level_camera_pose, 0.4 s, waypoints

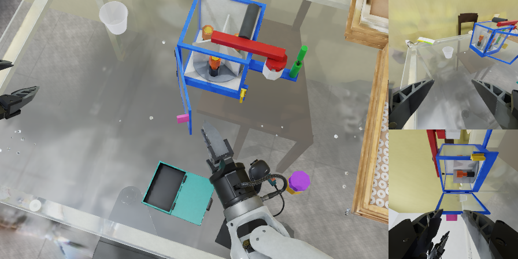R 21 709 248, -39 1 92, 0 100 -1, 42. L -355 680 355, 53 58 62, 75 1 -66, 79. Camera 834, 0 94 34, 100 0 0
R505677312461501592500600499042 L411670339553558562575501434079

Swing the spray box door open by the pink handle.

R504677323461500592500600500042
